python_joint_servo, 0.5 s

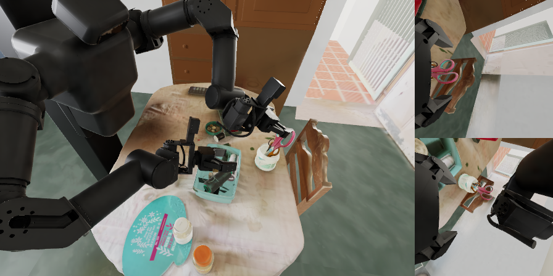R joints 118 -130 -88 -124 -45 18 -47, 482 -22 179, 87 46 -18, 48 -72 50, 107. L joints 67 171 39 -96 148 -49 84, 599 159 234, 66 62 -43, 67 -74 -2, 106. Camera 543 -421 695, -25 64 -73, 93 38 1
right.servo_j([2.058, -2.274, -1.530, -2.161, -0.782, 0.322, -0.813])
right.gripper.move(0.107)
left.servo_j([1.171, 2.992, 0.672, -1.676, 2.584, -0.858, 1.463])
left.gripper.move(0.106)

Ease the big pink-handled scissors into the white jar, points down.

finish()
